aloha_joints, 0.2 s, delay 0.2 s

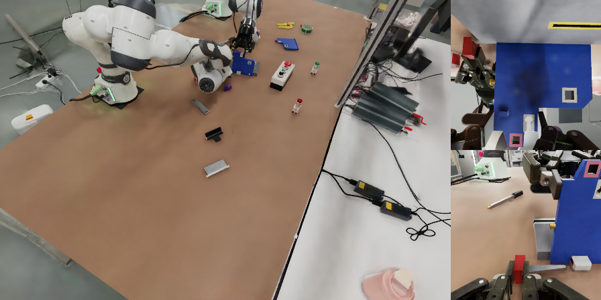R joints -35 64 60 -135 55 162 -151, 339 -110 28, -22 89 -40, 97 25 2, 14. L joints -16 36 -31 -123 -141 133 -1, 399 -48 117, 25 -94 -23, 97 26 -2, 55. Camera 859 -1163 863, -24 55 -80, 88 47 6
[-0.287, 0.634, -0.538, -2.155, -2.466, 2.327, -0.015, 0.63, -0.610, 1.113, 1.055, -2.357, 0.957, 2.826, -2.638, 0.16]

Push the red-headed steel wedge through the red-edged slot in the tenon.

[-0.287, 0.634, -0.538, -2.155, -2.466, 2.327, -0.015, 0.17, -0.634, 1.120, 1.081, -2.379, 0.926, 2.841, -2.598, 0.00]
